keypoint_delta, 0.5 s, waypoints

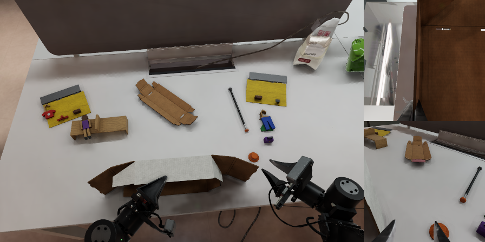R 251 648 225, -70 20 69, 70 0 71, 36. L -50 588 169, 63 0 78, 0 100 0, 3. Camera 748, 0 86 51, 100 0 0

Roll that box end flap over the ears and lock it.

R450502568479499453454500461 L500500500500495500500504500
